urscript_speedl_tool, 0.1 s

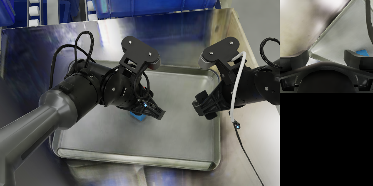R 162 629 373, -24 89 39, -85 0 -52, 85. L -3 631 373, 30 87 40, -80 0 60, 34. Camera 710, 0 86 52, 100 0 0

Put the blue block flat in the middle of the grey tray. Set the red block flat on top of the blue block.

speedl(in_tool([0.000, 0.000, 0.000, 0.00, 0.00, 0.00]), a=5) # right
rq_move(0) # right
speedl(in_tool([0.020, -0.002, 0.034, 0.00, 0.00, 0.00]), a=5) # left
rq_move(255) # left
